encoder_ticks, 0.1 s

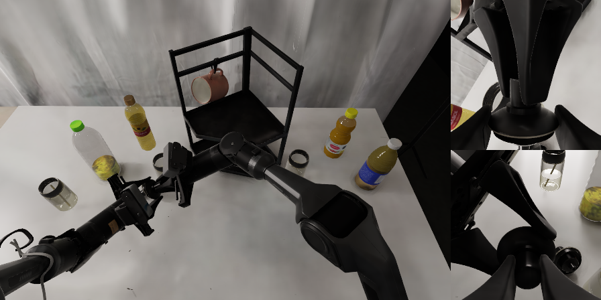R joints 43 131 -110 65 55 -93, 323 194 157, -15 85 -51, 98 18 1, 21. L joints 6 80 -15 47 -46 22, 315 221 144, 82 -41 -40, -56 -49 -67, 55. Camera 2 1 717, 62 5 -79, 5 -100 -3
2538,3544,793,2792,2679,996,21,2112,2958,1876,2587,1524,2295,55

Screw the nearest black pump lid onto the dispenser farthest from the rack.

2538,3544,793,2792,2679,995,18,2112,2958,1876,2587,1524,2295,52
